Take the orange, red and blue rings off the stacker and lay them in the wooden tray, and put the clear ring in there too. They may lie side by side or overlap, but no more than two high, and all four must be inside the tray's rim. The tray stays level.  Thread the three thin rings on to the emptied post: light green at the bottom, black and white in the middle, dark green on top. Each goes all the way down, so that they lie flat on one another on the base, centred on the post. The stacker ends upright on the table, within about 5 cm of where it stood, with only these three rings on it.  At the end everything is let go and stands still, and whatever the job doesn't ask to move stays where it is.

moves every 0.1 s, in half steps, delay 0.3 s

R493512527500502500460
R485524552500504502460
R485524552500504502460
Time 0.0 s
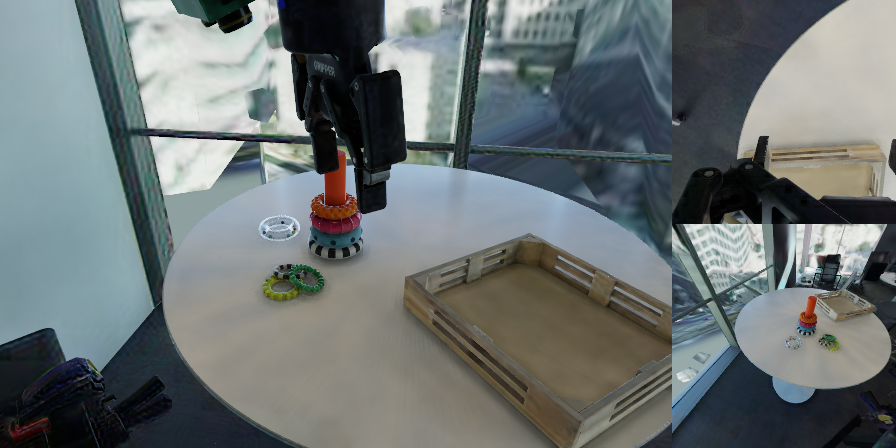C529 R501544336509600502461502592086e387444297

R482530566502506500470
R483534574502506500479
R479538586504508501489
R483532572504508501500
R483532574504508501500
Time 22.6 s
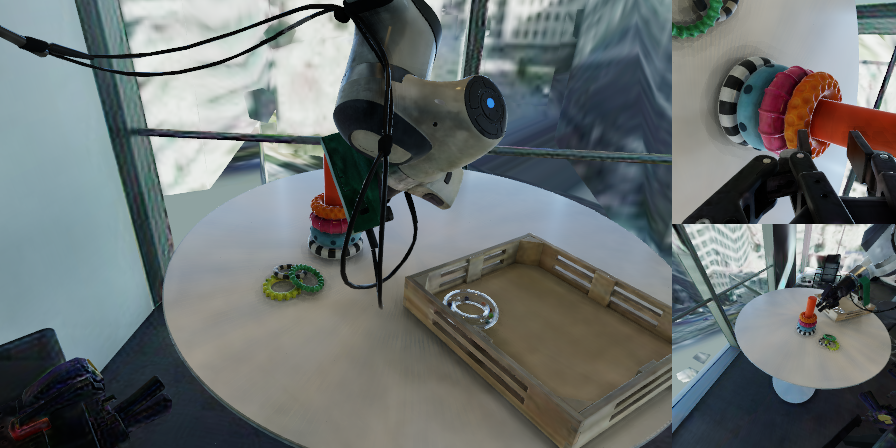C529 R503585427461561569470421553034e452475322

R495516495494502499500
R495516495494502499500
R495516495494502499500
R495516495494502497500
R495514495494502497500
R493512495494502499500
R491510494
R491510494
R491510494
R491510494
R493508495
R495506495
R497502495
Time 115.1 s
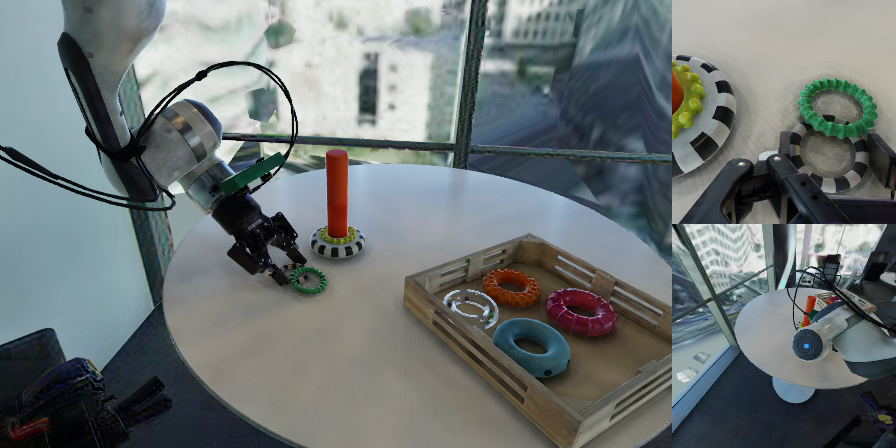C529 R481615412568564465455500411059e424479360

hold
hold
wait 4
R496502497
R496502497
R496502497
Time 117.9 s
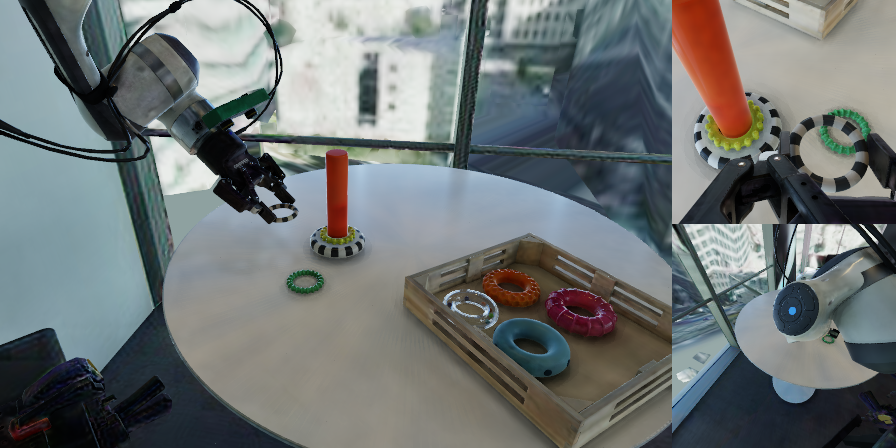C529 R479582424571564469457504410059e416466352

R544372526491502506490
R553406534492502509490e505506505
R558438537492502509490
R559478535492504509490
R553508536492504509490
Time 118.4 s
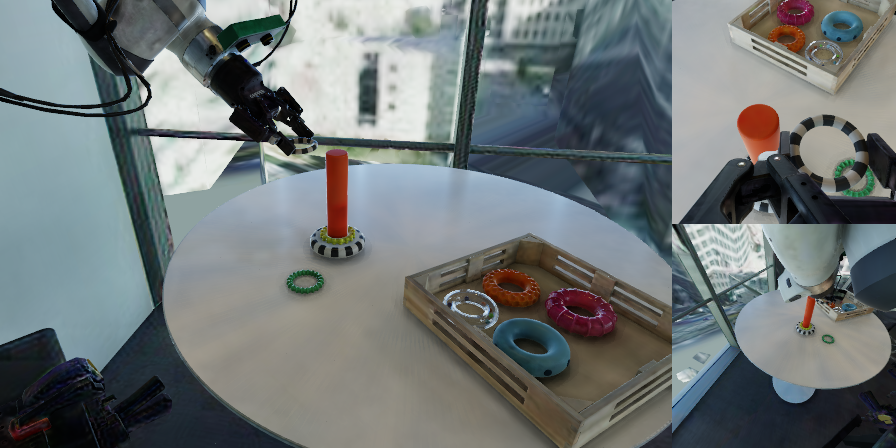C529 R488557429572563470457505410059e414462347

R540528536492504509490
R534534535492502509490
R527526531493502507490
R520520526493500505490
R513514521493500505490
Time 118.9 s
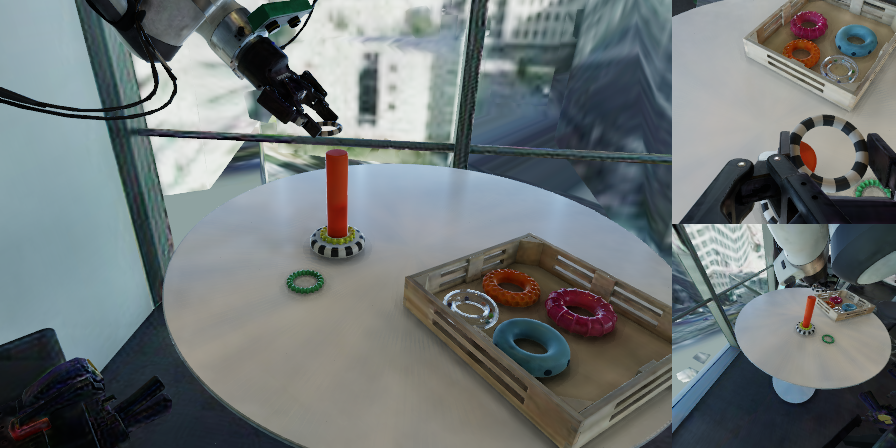C529 R496558433570564469456504410059e417464349

R509512516493500503490
R508510514493498503490
R508510512493498503490
R508510512
R510508512
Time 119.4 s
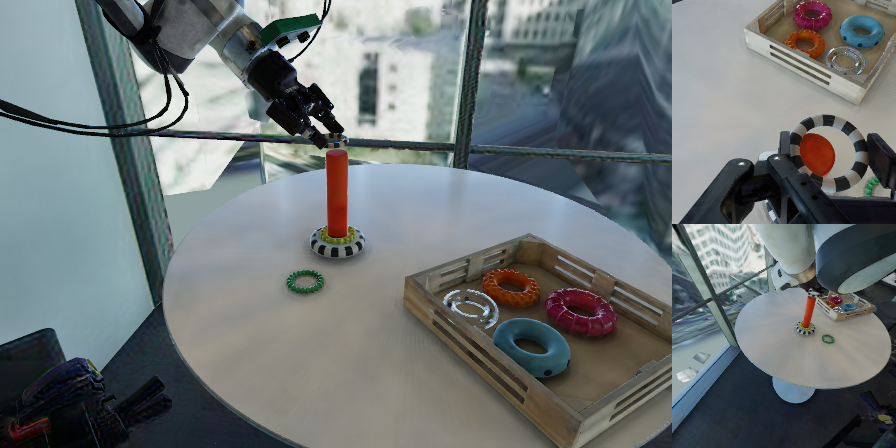C529 R498563435569564468456502410059e419468353

R510504512
R510498514
R510496514
R510494514
R510494514
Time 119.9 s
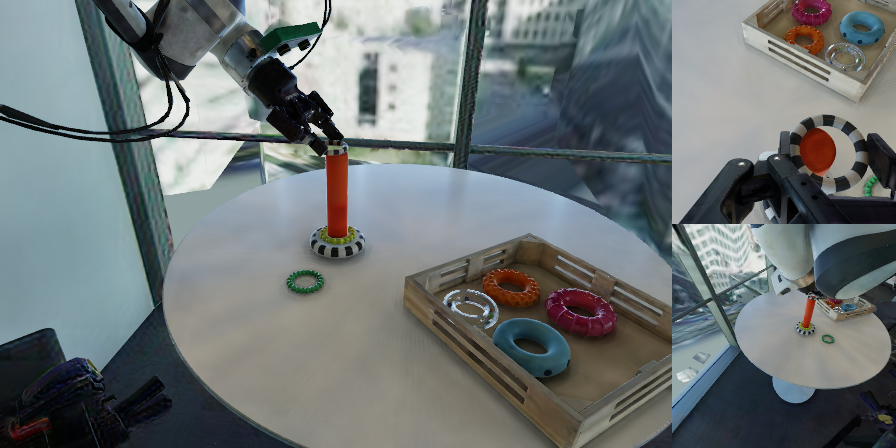C529 R497566435569564467456501410059e420469354

R510494514
R508494512
R507496507
R505496505
R506496503
R504496503
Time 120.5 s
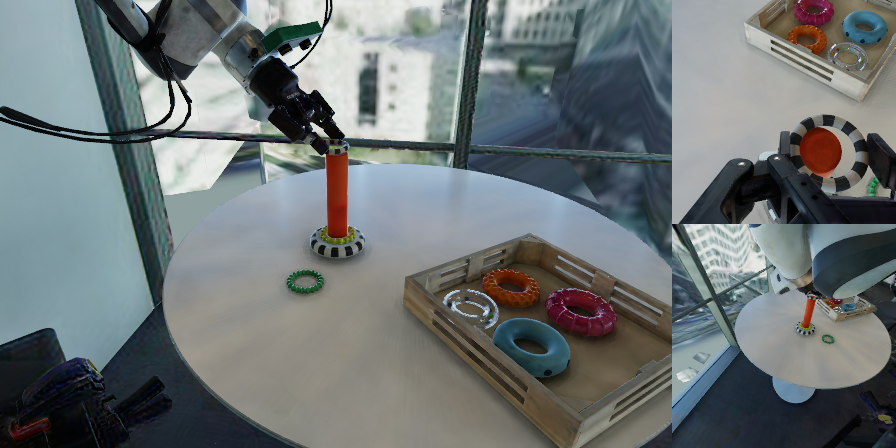C529 R498565436569565468456502410059e420470354

R502496502
R502496500
R502496500
R502496500
R502496500
R502496500
R502496500
R502496498
R500496498
hold
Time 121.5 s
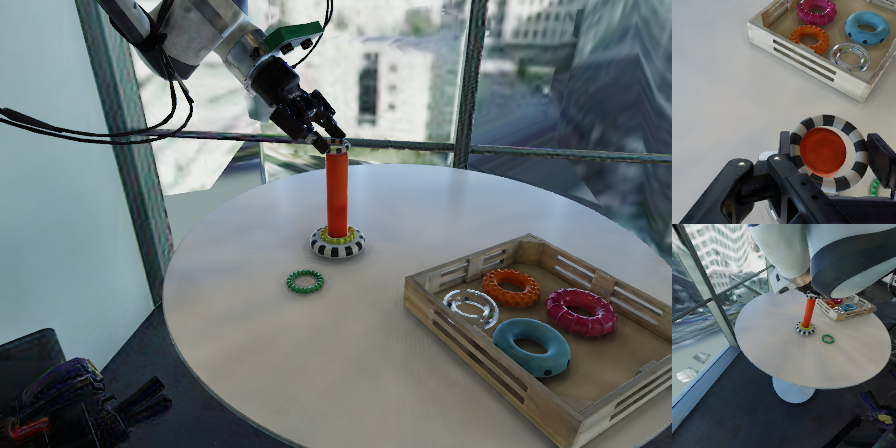C529 R499565437569565468457501410059e420470355

R499498496
R499498496
R499498496
R499498496
R501498494487502494490
R503500494474502485490
R504504499469502482490
R503512505470502485490
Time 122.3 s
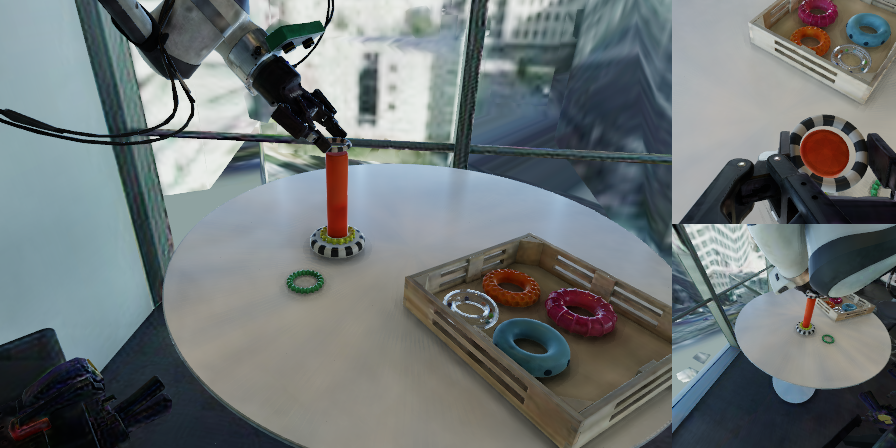C529 R499564436570563465457498410059e420473357

R503520507479502490490
R507522505489500494490
R510520502
R508516499
R506512499
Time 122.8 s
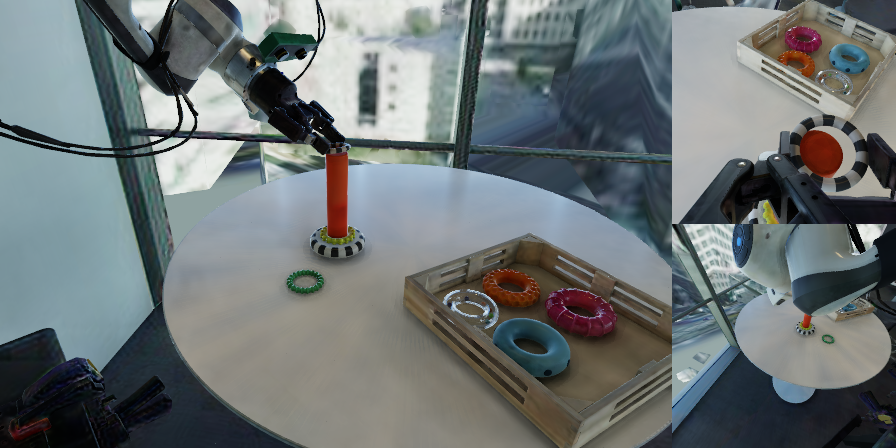C529 R499568436574551457456489411059e419478362

R502512500
R502514500
R502516500
R502512500
R502508500
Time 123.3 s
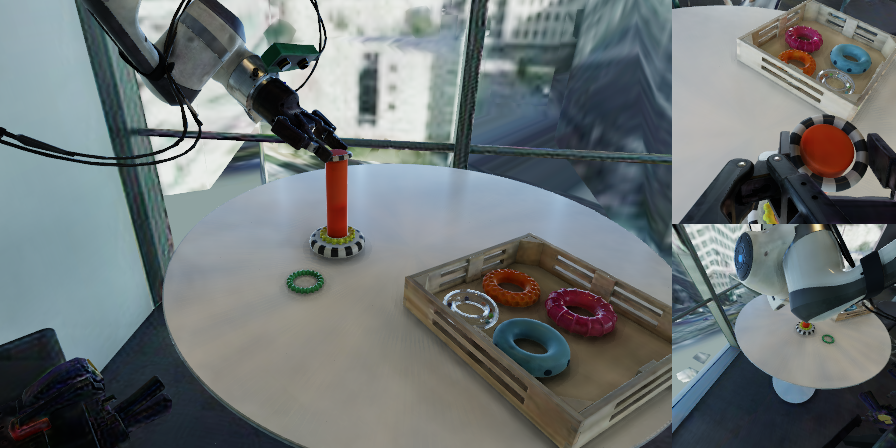C529 R500570436574551456456487411059e420480363

hold
hold
hold
R500526502
R500552502
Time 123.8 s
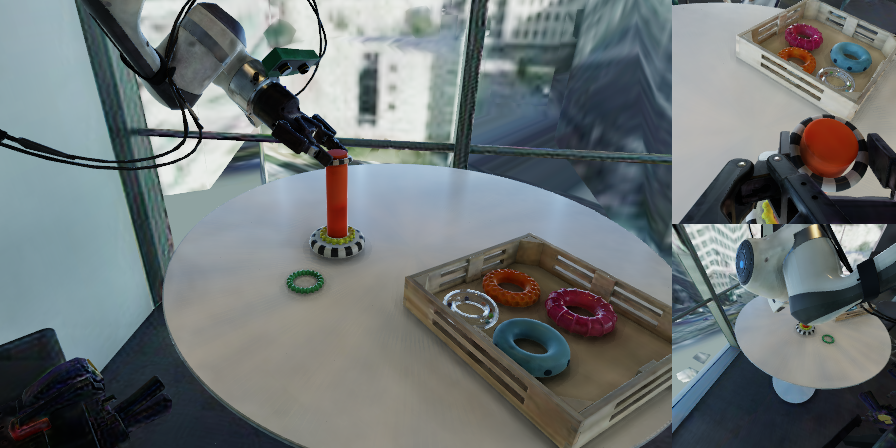C529 R500571436574551456456487411059e420482364

R500580502
R502600502
R501606504
R503602507
R503574509
R503562509
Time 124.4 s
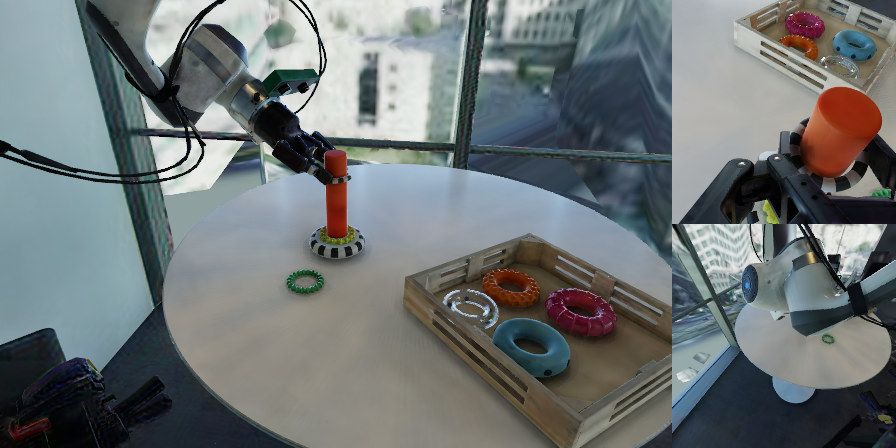C529 R499586435574550456456487411059e422487367

R502552511
R503548509
R501546508
R501540506
R501534506
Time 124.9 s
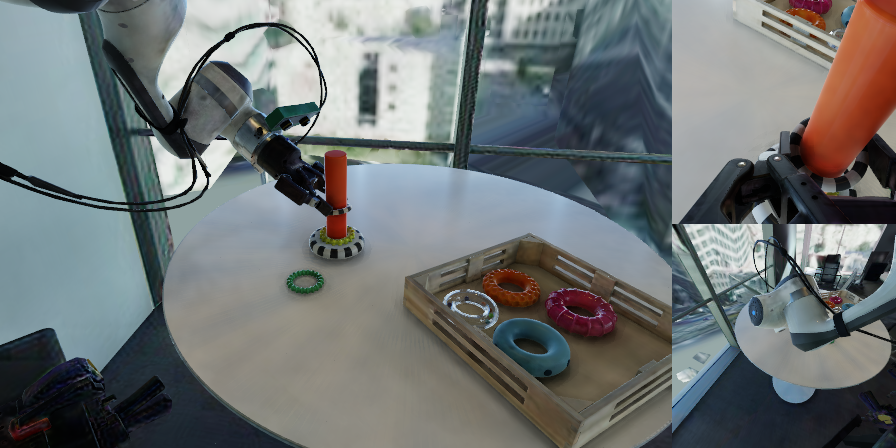C529 R499597435575550456456487411059e423494370

R503528507
R503526507
R501524508
R501524508
R501522506
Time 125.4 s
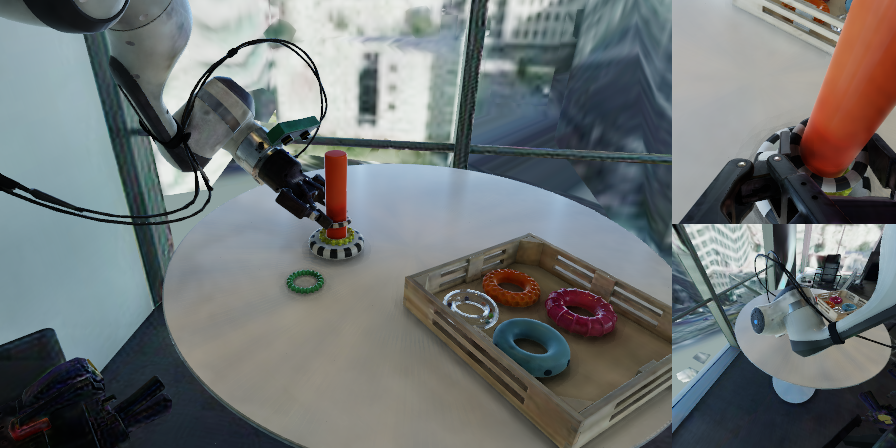C529 R500602435574550456456487411059e424498372

R501516506
R501510506
R501506506
R501504506
R501504504
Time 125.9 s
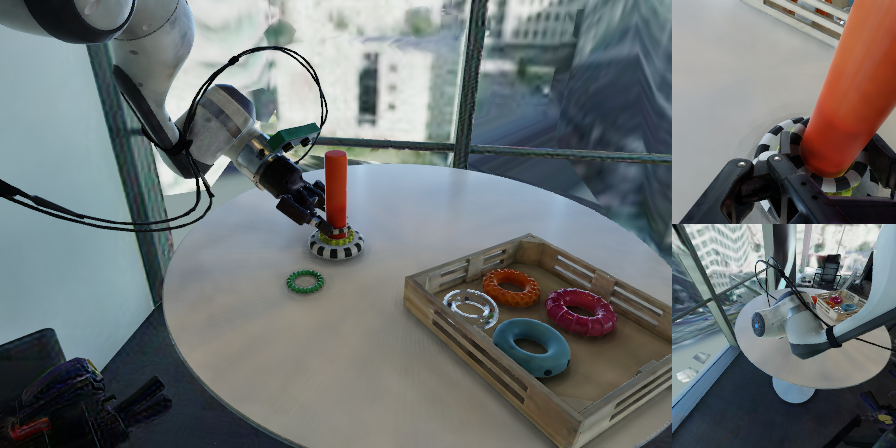C529 R500605435574550456456487411059e424500372

hold
hold
hold
hold
R498502500500500500514
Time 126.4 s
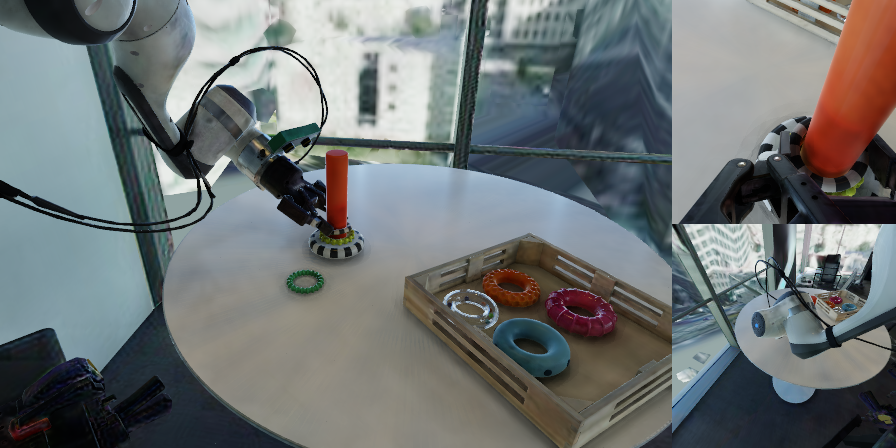C529 R500605436575550457456488411059e424500372

R498502500500500500514
R498502500500500500514
R498500500500500500508
hold
hold
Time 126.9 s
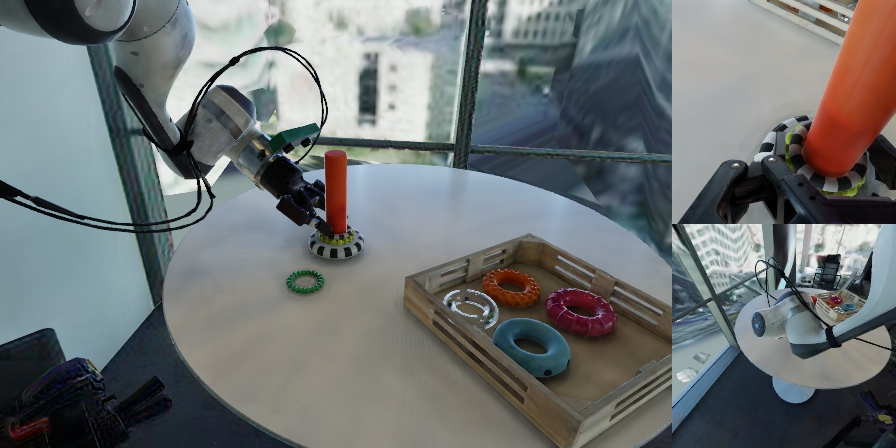C529 R500606436575551457456488411073e423500373

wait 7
R482484509
R464472518
R441452532
R420434537
R412434505501510504500
R410440470507516507500
R433458453504516509500
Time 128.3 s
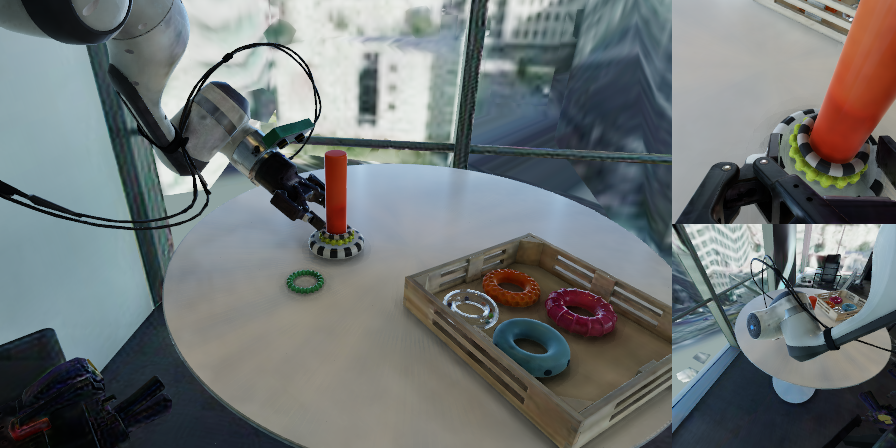C529 R493601442576550459458490410073e421498373

R453478421506518509500
R466496396508520510500
R469508379510522512500
R473508402510516512500
R471506401512516512500
